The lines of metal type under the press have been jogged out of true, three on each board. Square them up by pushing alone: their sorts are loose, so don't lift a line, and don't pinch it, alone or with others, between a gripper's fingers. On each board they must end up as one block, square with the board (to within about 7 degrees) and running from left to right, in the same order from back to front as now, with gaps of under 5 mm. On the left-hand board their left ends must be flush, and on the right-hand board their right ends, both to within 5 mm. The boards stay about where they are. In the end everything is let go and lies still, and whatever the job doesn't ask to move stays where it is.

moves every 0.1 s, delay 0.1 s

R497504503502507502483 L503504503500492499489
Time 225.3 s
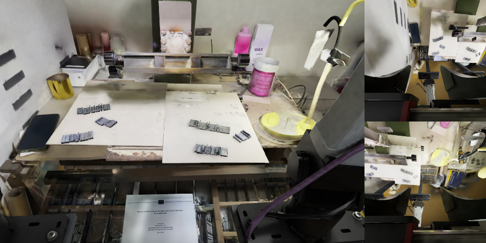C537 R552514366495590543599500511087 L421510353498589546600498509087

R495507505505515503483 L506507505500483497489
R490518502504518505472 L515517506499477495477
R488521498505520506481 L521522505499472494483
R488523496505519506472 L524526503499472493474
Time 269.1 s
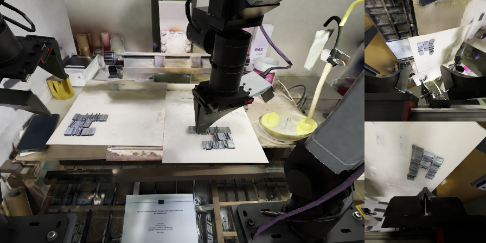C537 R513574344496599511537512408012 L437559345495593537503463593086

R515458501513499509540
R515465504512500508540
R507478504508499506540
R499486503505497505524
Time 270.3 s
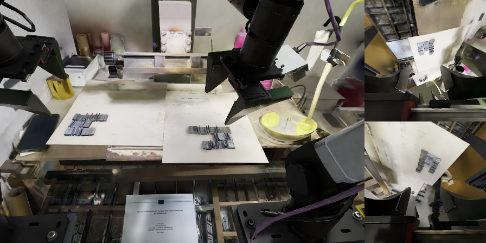C537 R519562344489597523535526410086 L437559345495593537503463593086

R498497505
R498498505
R499499504
R499499502
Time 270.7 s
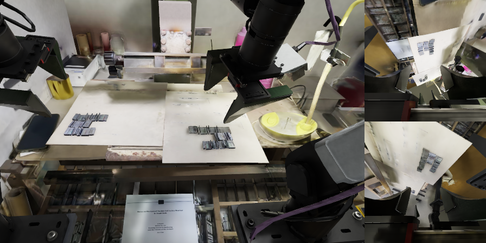C537 R519561345488596525535528410086 L437559345495593537503463593086

hold
hold
hold
hold
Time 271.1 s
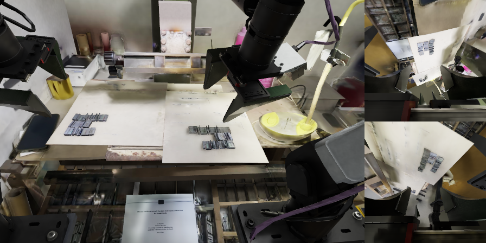C537 R519561346487596526535528411086 L437559345495593537503463593086

hold
hold
hold
hold
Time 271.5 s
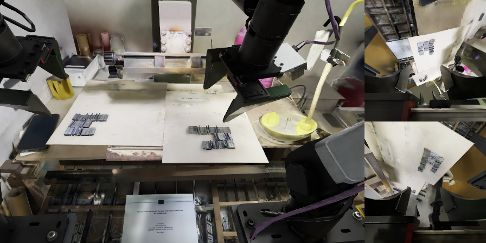C537 R519561346487596526535529411086 L437559345495593537503463593086

hold
hold
hold
hold
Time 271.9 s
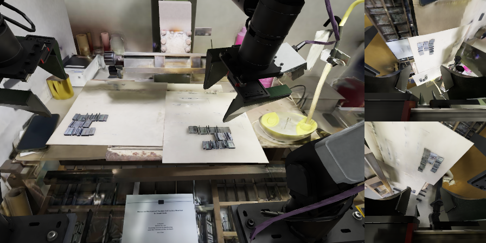C537 R519561346487596526535529411086 L437559345495593537503463593086

hold
hold
hold
hold
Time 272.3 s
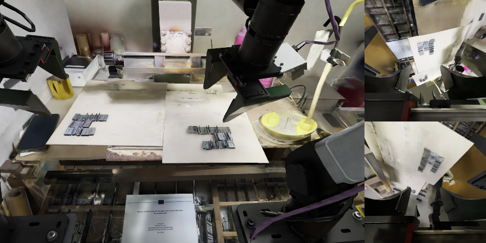C537 R519561346487596526535529411086 L437559345495593537503463593086

done
